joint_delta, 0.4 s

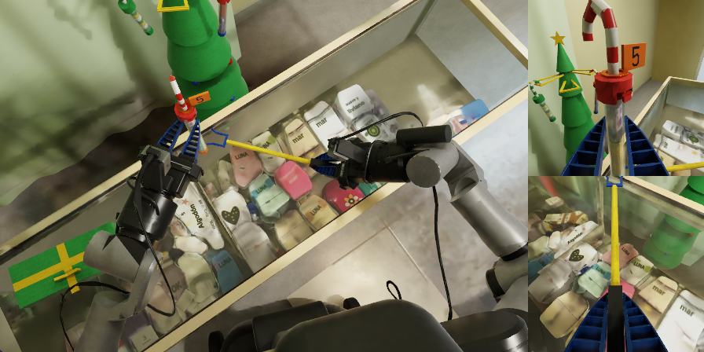R joints -15 -51 15 -101 -83 55 -139, 409 -167 12, 36 65 -67, 87 -49 0, 16. L joints -12 40 -13 -122 -140 -22 -90, 496 99 227, 82 -58 -3, -58 -82 0, 22. Camera 186 31 910, 25 -6 -97, -25 -97 0

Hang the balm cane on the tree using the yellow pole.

R566416413424422529506484 L500500500500500500500478
